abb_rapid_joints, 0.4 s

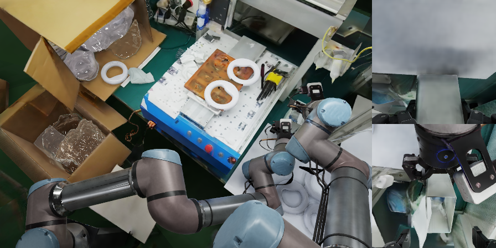R joints 67 -70 101 -151 -85 -7, 706 -434 197, 50 -12 -86, 24 97 0, 88. L joints 27 -17 44 -161 -52 -32, 705 -430 47, 80 -21 -56, 26 97 0, 64. Camera 186 -100 994, 39 11 -91, 28 -96 0
T_ROB_R: MoveAbsJ [67.0,-70.2,101.1,-151.0,-85.3,-6.9], vmax, fine, tool0;
T_ROB_R: g_MoveTo 87.6;
T_ROB_L: MoveAbsJ [26.7,-17.1,43.8,-160.6,-51.8,-31.8], vmax, fine, tool0;
T_ROB_L: g_MoveTo 63.8;

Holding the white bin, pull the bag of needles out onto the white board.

T_ROB_R: MoveAbsJ [67.4,-67.5,99.9,-152.6,-85.6,-6.5], vmax, fine, tool0;
T_ROB_L: g_MoveTo 23.7;
